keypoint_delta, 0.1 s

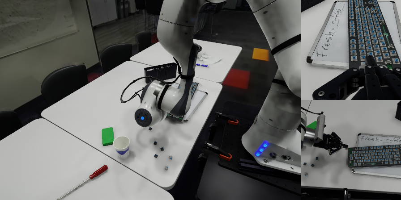R 81 590 707, 34 51 79, 89 9 -45, 2. Camera 689, -1 60 80, 100 2 0

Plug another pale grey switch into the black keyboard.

R496530505521479503514474507
